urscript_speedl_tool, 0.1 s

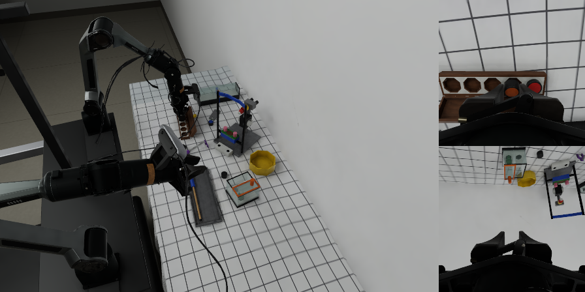R -50 546 464, 75 43 51, -52 -9 85, 23. L -150 800 946, 8 100 2, -21 0 98, 21. Camera 836, 0 72 69, 100 0 0

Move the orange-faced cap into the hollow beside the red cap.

speedl(in_tool([0.000, 0.000, 0.000, 0.00, 0.00, 0.00]), a=5) # right
rq_move(194) # right
speedl(in_tool([0.005, -0.001, 0.011, 0.00, 0.00, 0.00]), a=5) # left
rq_move(255) # left
